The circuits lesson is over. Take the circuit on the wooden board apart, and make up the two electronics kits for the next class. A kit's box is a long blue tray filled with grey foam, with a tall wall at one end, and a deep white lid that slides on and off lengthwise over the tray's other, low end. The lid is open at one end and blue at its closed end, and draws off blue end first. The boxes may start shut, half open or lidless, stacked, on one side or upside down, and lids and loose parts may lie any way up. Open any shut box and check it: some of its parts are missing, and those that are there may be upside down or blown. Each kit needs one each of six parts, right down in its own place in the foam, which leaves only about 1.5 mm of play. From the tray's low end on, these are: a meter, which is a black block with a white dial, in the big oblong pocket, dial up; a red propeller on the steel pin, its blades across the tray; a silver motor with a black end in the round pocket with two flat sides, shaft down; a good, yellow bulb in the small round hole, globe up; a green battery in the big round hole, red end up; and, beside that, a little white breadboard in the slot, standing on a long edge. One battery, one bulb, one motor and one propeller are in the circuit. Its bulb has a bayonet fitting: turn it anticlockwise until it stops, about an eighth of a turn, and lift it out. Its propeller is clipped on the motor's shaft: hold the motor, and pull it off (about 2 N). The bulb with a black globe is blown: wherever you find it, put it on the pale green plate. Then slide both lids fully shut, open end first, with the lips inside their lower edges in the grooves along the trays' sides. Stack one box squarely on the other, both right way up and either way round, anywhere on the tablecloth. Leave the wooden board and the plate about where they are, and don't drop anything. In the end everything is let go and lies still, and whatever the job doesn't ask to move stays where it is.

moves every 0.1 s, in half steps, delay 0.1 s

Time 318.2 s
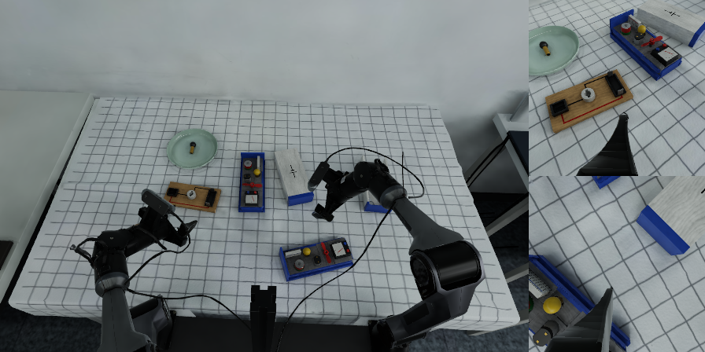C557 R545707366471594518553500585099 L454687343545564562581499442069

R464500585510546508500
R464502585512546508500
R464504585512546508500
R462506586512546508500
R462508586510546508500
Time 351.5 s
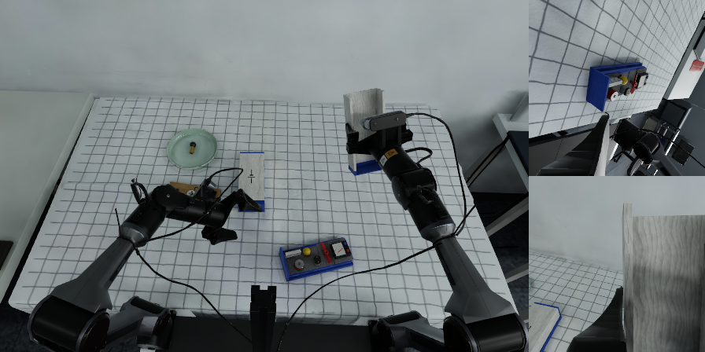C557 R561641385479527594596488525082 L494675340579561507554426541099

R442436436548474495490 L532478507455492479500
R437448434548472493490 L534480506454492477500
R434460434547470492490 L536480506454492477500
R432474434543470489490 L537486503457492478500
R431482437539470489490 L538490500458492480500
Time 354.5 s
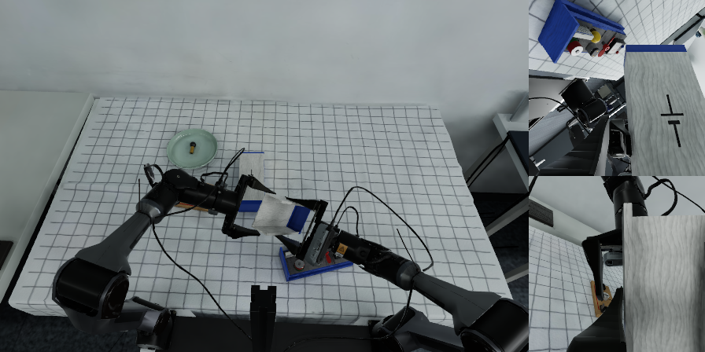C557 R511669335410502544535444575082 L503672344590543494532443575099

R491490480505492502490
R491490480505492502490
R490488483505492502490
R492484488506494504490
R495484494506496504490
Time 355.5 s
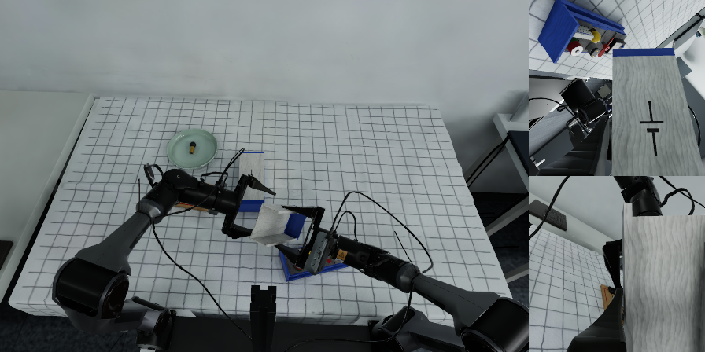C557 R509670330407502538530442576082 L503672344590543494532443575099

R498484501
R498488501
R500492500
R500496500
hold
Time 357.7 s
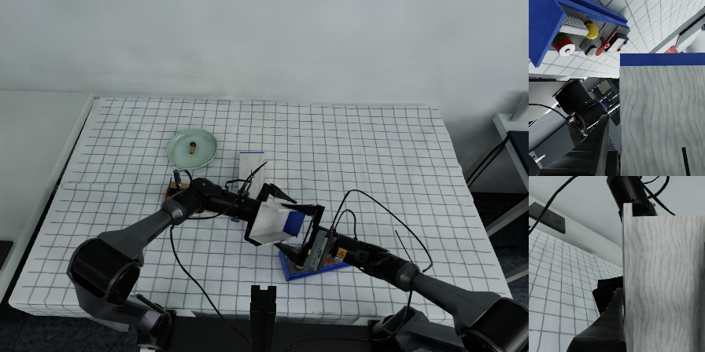C557 R509669331407501538530442576082 L517679342591540491532443575099

L500506504
L500504504501498502491
L500504504501498502491
L498504505501498502482
L498504505501498502482
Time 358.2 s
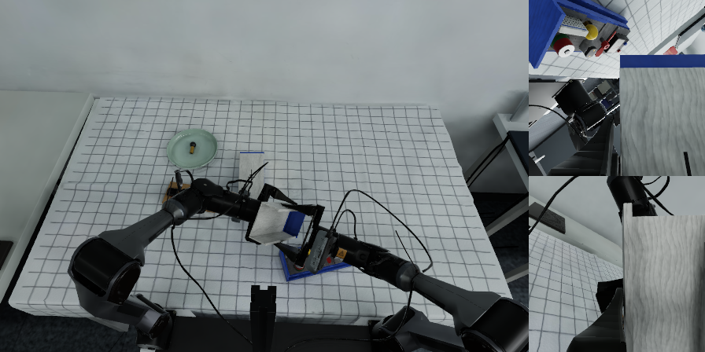C557 R509669331407501538530442576082 L517679343591540491532443575088

L499502503501498502482
L499502503501498502482
L499502503501498502491
L498502501500498500491
L500502500500500500491
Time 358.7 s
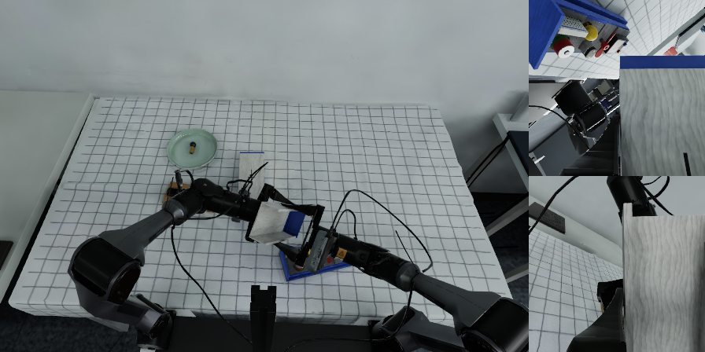C557 R509669331407501538530442575082 L517679343591540492532443575082

hold
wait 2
R500500500500500500515
R500500500500500500515
R500500500500500500509
R501504502 L499498494
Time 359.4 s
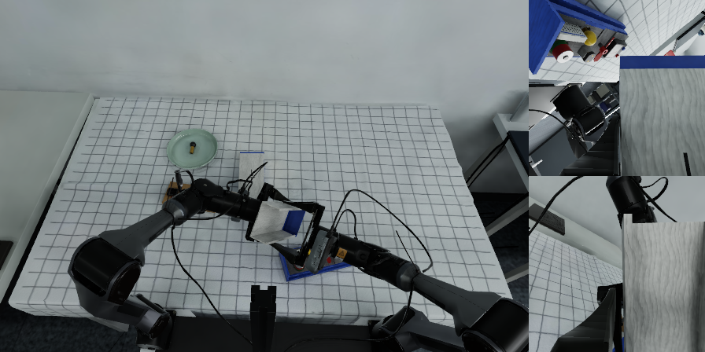C557 R509668331407500537530442575095 L517680344591541494531443576082

R501504502 L499496494
R500504500 L500496496
R515506493 L500496496
R532506488 L500496496
R550510479 L499504507509506500490
R561516470 L499510516519512502490
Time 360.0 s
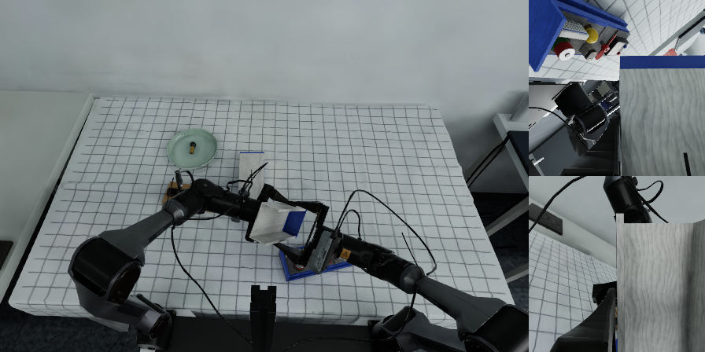C557 R512667330408499538531441574095 L517680343591541492532443575082

R566508496499512498500 L494514525526516503490
R568498524502526499500 L487516530529518506490
R548502528500524500500 L489508525521512503490
R549502539499528498500 L488506526521512503490
R556502549501534497500 L487506528523512503490
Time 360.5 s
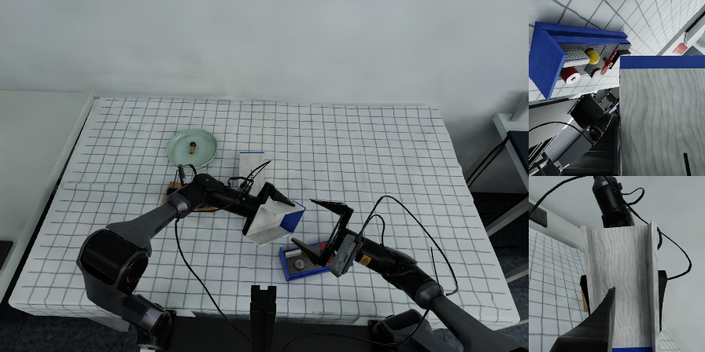C557 R524665332413496549540438567095 L516683346589545489542434562082

R547502544501530497500 L489504525519510502490
R552500546501534497500 L486508531524512504490
R562498553502538495500 L484512536528516504490
R551500545500532496500 L486510533526514503490
R557500547500534496491 L487512535528516503490
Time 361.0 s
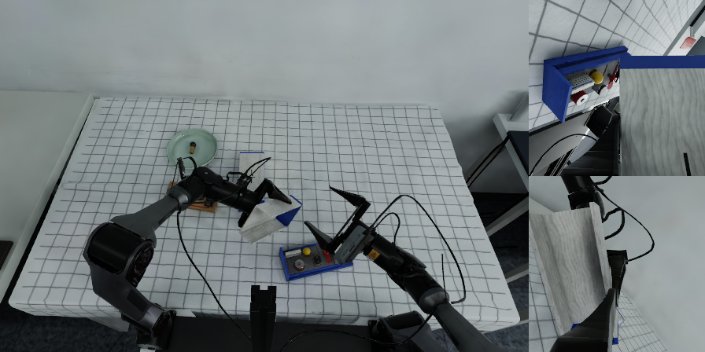C557 R535663342426495567553435555095 L514686352586549487549427547082

R565494549503538497491 L486514537533520505490
R556494540503532497482 L490510531528516503490
R562494540500534496483 L491510533528516504490
R570494542500538496491 L494512536533518505490
R561496536498532496500 L495510531528516503490
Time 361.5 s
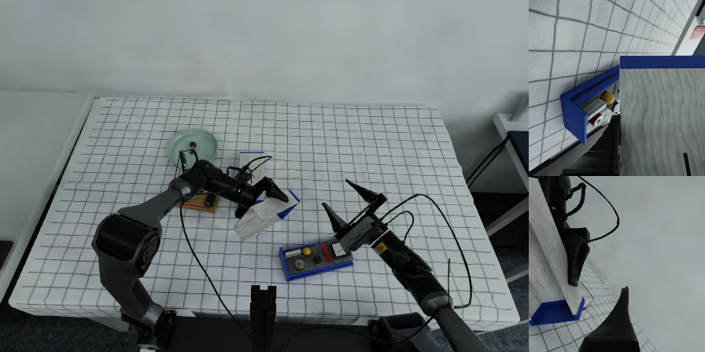C557 R545661350440495580561432542072 L513688356583553486555422529082

R567500535498536496500 L497512532528516504490
R576500535496538495500 L501514535533518505490
R564500530496532495500 L503510530528514503490
R570504527494534496500 L507512530530516504490
R578506526492538497500 L510514535533516505490
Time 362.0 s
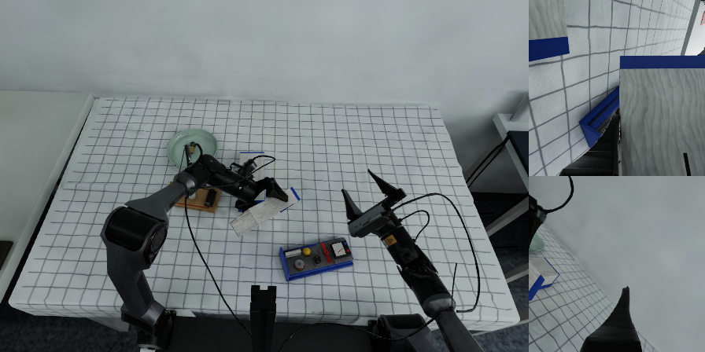C557 R559660357461496592567431526072 L513691360580558485559420505082

R566506520492532497500 L509510533530512504490
R572510517490534498500 L515512533533514505490
R580514516488538499500 L521514532536518506490
R566514514488530499500 L520510528530514504490
R570520509484532499500 L522512529532514503490
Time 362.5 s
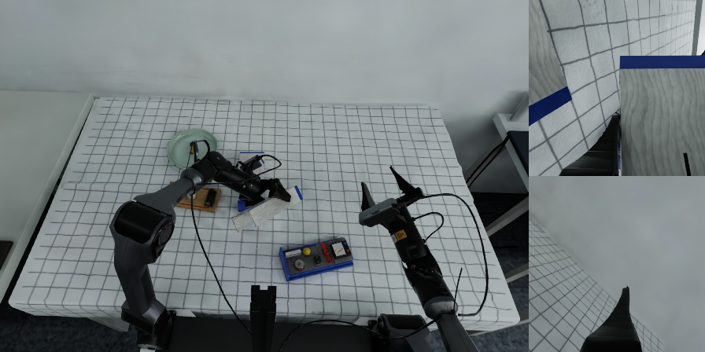C557 R573661361481501598570430514072 L515695364577563486561422484082

R578526506480534500500 L529514530535516504490
R563522504485528500500 L525510526530512504490
R565530498481528502500 L530510526533514505490
R571536496477532502500 L538512529537518505490
R556530496481526502500 L531508525529512502490
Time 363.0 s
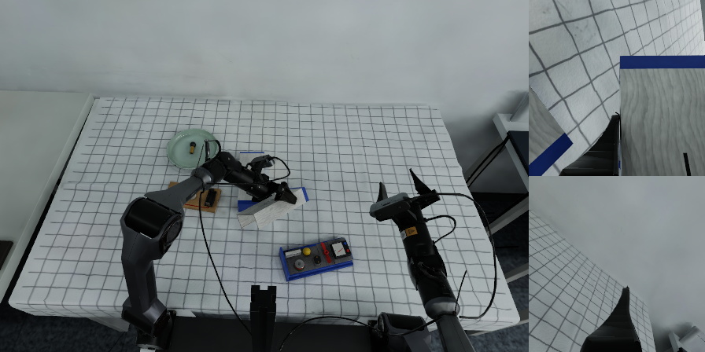C557 R586665362501511599572431507072 L521698366574567489559428463082

R553540491476524505500 L536510525532514503490
R557550485470526507500 L545512526537516503490
R557564476463526510500 L559514528544520504490
R551572472458524515500 L565516527546522505490
R535578466457518517500 L570516527546522505490
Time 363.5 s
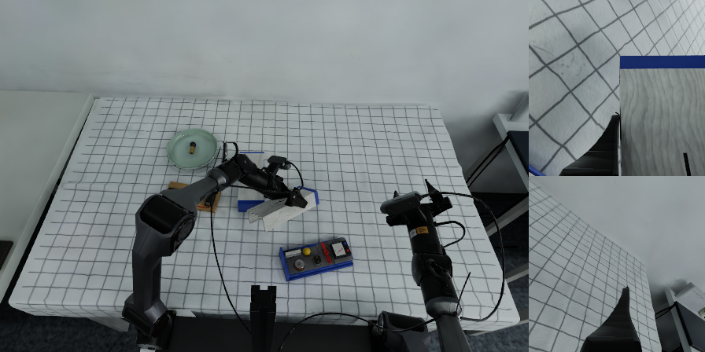C557 R599676359519533593576436507072 L531704367570571493553442438082

R523580463456514520500 L573514526547522502490
R505580463456506525500 L577514524547520502490
R490576463458500528500 L579512523547520502490
R469570466461492531500 L583512521547520502490
R454564466465488534500 L584512521547522502490
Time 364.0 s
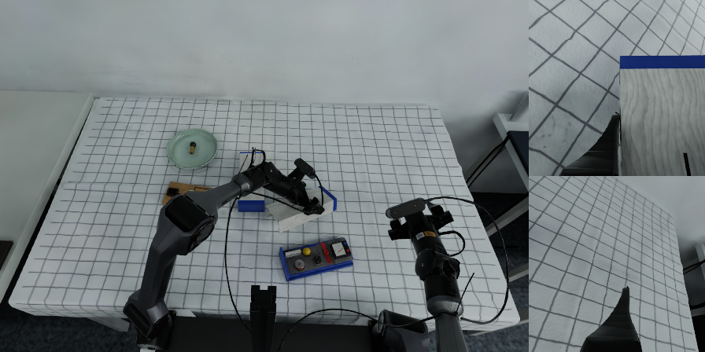C557 R601689351518557580585451516072 L545710367567574500542462418082

R440554470468482537500 L584512521547520502490
R434546471471480538500 L584512521547520501490
R426532477478474539500 L574512523545518501490
R420524480481472540500 L566510523544518500490
R443516487487480530500 L541500523532510498490
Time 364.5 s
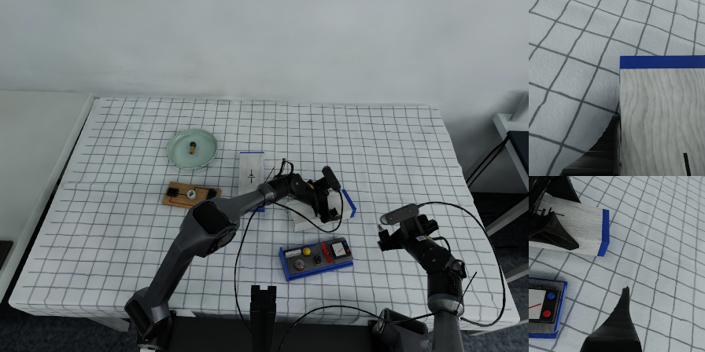C557 R588697345493571570591476534072 L560718367565575508526487404082

R447506489493480528500 L523488520521504497490
R450500492497482526500 L513480518513498494490
R448498493497480526500 L510476517510498493490
R460500494496486520500 L510476517508496494490
R467498495497488517500 L509476516506496495490
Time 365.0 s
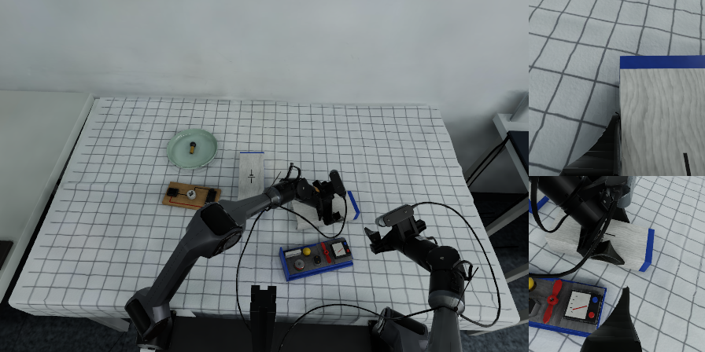C557 R577696344472569567589492545072 L563720368565575511521497402082

R472494496500488513500 L509480514505496496490
R474494497500488513500 L504486509
R474494497500490513500 L502492504
R477494497500490513500
R479494497500492513500
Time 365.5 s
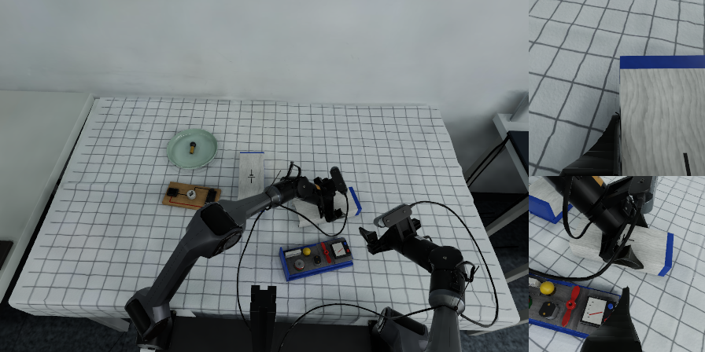C557 R574694343465566567587496549072 L564718369566574514522498403082

R479494497500490513500
R481498498499492512500
R486500498497494508500
R490502498496496506500
R492504497496496506500
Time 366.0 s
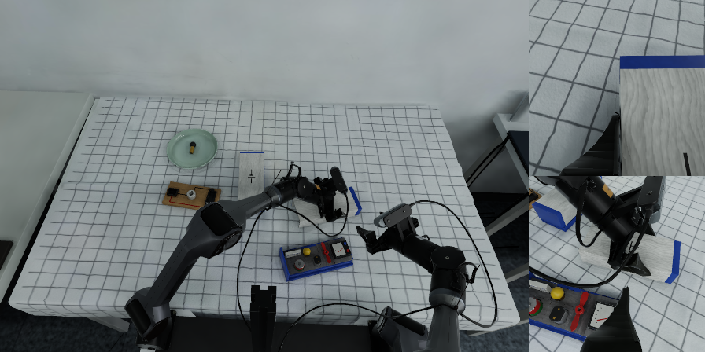C557 R572692344461563567585498552072 L564718369566574514523498403082

R492506497496496506500
R492506497495496504500
R494504496495498504500
R497502497
R497502497
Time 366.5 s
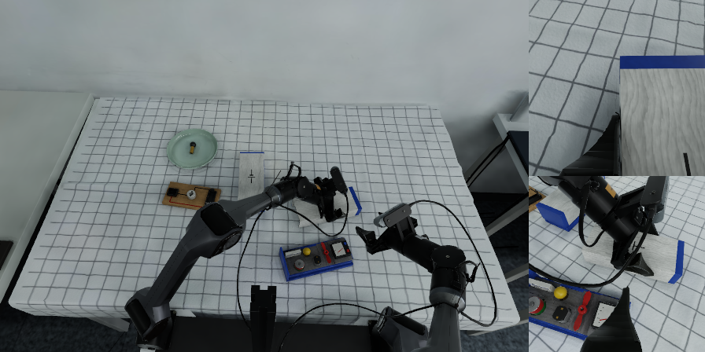C557 R571692343459563565585500553072 L564718369566574514523498403082

hold
hold
hold
L499506498
L499512498
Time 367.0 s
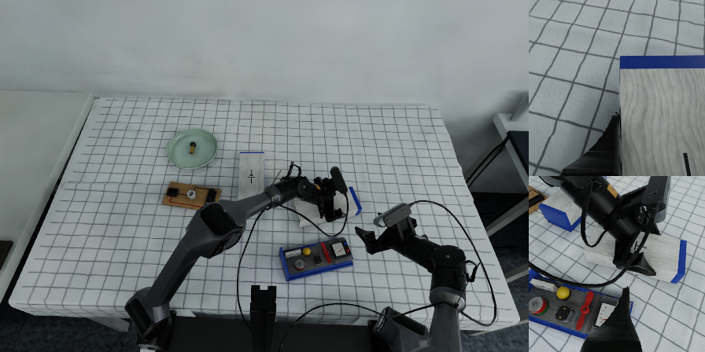C557 R570692343458563565585502553072 L564718369566574514523498403082

L500514500
L497520499
L497526497
L497526497
L497530497
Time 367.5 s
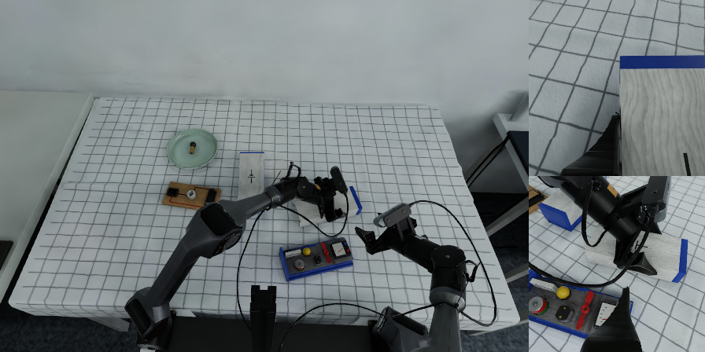C557 R570692343458564565585501553072 L564718370567573515523499403082

L495534498498498505490
L494534496
L494532496
L494530496
L494528496
